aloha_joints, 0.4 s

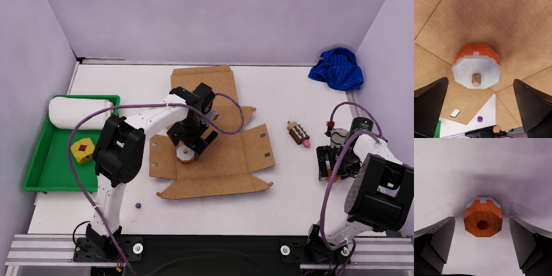R joints -22 88 49 -40 -7 -27, 239 -400 21, 23 4 -97, 9 -100 -2, 73. L joints -36 121 98 -62 0 3, 319 83 51, 7 -6 -100, -62 -79 0, 87. Camera -178 9 943, 52 1 -85, 1 -100 0
[-0.633, 2.109, 1.707, -1.079, 0.005, 0.048, 0.93, -0.388, 1.541, 0.861, -0.698, -0.119, -0.474, 0.78]

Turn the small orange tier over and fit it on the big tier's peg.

[-0.630, 2.072, 1.792, -1.181, -0.001, 0.050, 0.94, -0.383, 1.536, 0.850, -0.672, -0.114, -0.480, 0.78]
